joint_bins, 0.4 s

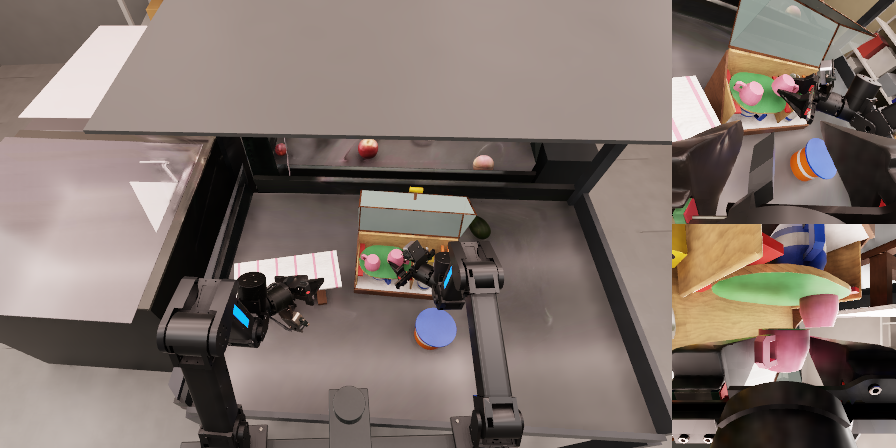R joints -2 164 75 62 -41 -15, 515 -152 159, 69 63 -36, -66 75 4, 50. L joints -7 109 27 54 39 161, 364 97 333, 60 -71 -38, -43 -68 59, 63. Camera -84 30 1219, 57 0 -82, -3 -100 -2

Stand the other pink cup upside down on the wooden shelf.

128 132 129 135 128 126 111 128 128 128 128 128 128 193
